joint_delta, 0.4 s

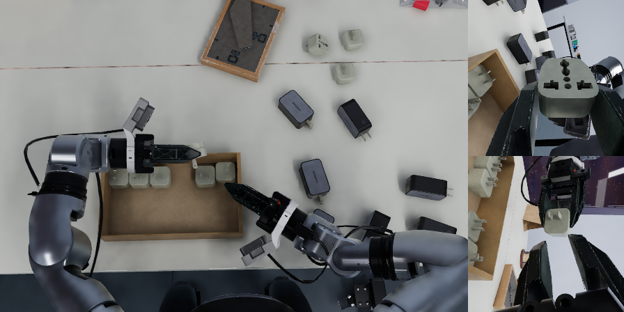R joints -65 -65 101 -34 -47 33 -22, 260 8 135, 55 83 -4, -22 19 96, 20. L joints -71 51 -56 45 -83 64 -72, 316 72 141, 2 -99 -16, -33 -16 93, 36. Camera 54 11 917, 31 -1 -95, -2 -100 0

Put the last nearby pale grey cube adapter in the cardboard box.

R541542472537520508401499 L531500534470434527514489
